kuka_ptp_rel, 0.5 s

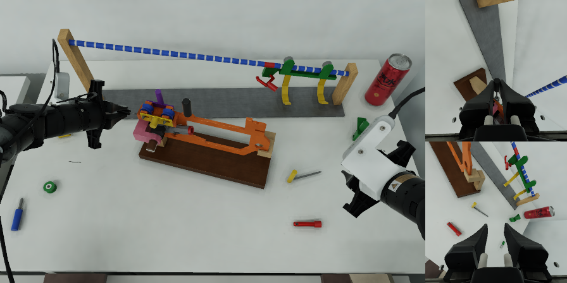R joints 5 52 -32 6 34 -52, 246 -260 174, 66 10 -75, 62 -63 47, 31. L joints 3 97 -53 -76 32 -5, 412 218 121, 60 -45 -66, 67 -17 72, 11. Camera -4 -7 705, 50 2 -87, 1 -100 -1

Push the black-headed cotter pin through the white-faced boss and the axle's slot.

R: GRIP(30.9)
L: PTP_REL {A1 -3.26, A2 -0.86, A3 1.05, A4 -1.40, A5 -2.49, A6 -0.82}
L: GRIP(0.0)
